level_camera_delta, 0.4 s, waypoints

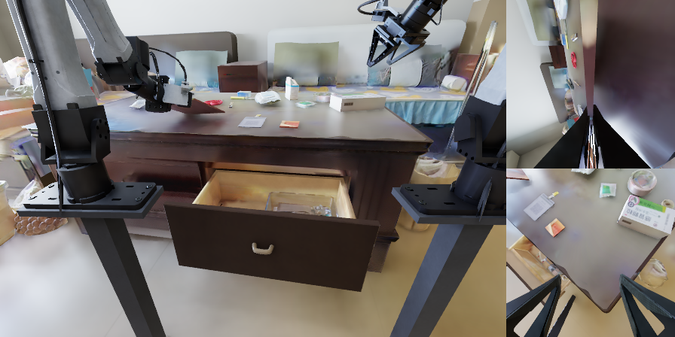R 333 34 661, -30 83 47, 85 1 53, 83. L -270 143 766, 13 45 89, -8 89 -44, 5. Camera 225, -1 46 89, 100 3 0

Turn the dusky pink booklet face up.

R500500500500500500501 L498506511510496496495
